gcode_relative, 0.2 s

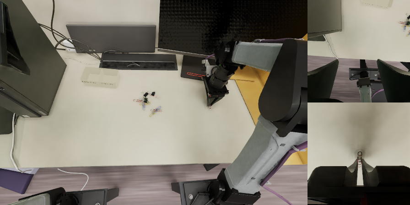R 335 -297 19, 0 0 -100, 0 -100 0, 8. L 270 274 323, 49 2 -87, 2 -100 -1, 87. Camera 57 -5 544, 48 -8 -87, -7 -100 5

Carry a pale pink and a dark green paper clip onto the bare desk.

T1 G91 G1 X-0.2 Y-0.4 Z-0.5 A0.0 B0.0 C0.0 S2.8
